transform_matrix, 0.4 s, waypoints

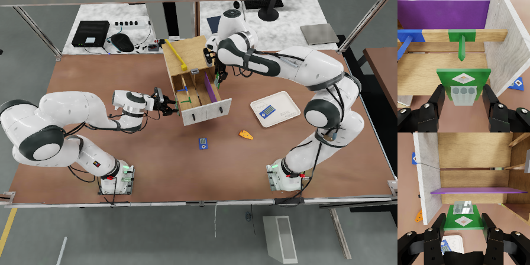R 430 -107 371, -2 7 -100, 96 27 0, 57. L 333 145 228, 22 -76 -61, -96 -27 0, 55. Camera -274 -8 1192, 41 1 -91, -1 -100 -2
right matrix: -0.266 0.964 -0.023 0.430 0.961 0.267 0.071 -0.107 0.075 -0.004 -0.997 0.371; gripper: 0.057
left matrix: 0.166 -0.961 0.219 0.333 -0.592 -0.275 -0.758 0.145 0.789 -0.004 -0.614 0.228; gripper: 0.055

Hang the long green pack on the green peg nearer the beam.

right matrix: -0.266 0.964 -0.024 0.430 0.961 0.267 0.067 -0.107 0.071 -0.005 -0.997 0.372; gripper: 0.017
left matrix: 0.174 -0.964 0.202 0.340 -0.586 -0.266 -0.765 0.129 0.791 0.015 -0.611 0.228; gripper: 0.043
